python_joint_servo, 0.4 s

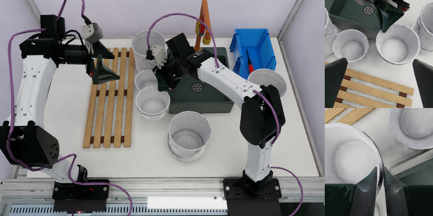R joints 35 110 95 -38 -26 -14, 346 19 164, 19 66 -73, 87 -46 -19, 8. L joints 0 90 94 -60 66 48, 327 163 318, 23 -91 -34, -96 -28 9, 87. Camera -171 1 943, 48 1 -88, 0 -100 -1
right.servo_j([0.616, 1.925, 1.656, -0.668, -0.448, -0.244])
right.gripper.move(0.008)
left.servo_j([-0.002, 1.568, 1.646, -1.054, 1.149, 0.836])
left.gripper.move(0.087)

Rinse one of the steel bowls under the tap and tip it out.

right.servo_j([0.520, 1.667, 1.583, -0.713, -0.311, -0.137])
right.gripper.move(0.000)
